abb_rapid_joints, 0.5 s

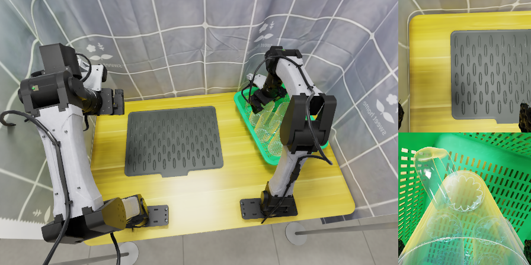R joints -5 114 98 -74 1 -36, 376 -265 122, 0 -2 -100, 50 -86 2, 94. L joints 12 76 99 -84 7 11, 274 271 326, 48 -1 -88, -2 -100 0, 94. Camera -93 28 839, 45 -3 -89, -7 -100 0
T_ROB_R: MoveAbsJ [-4.9,113.6,97.7,-74.0,1.3,-35.8], vmax, fine, tool0;
T_ROB_R: g_MoveTo 94.0;
T_ROB_L: MoveAbsJ [12.0,76.5,99.4,-84.2,6.5,11.0], vmax, fine, tool0;
T_ROB_L: g_MoveTo 94.0;

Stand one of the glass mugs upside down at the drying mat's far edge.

T_ROB_R: g_MoveTo 59.6;
T_ROB_L: MoveAbsJ [11.5,81.0,100.7,-90.0,18.4,-9.6], vmax, fine, tool0;
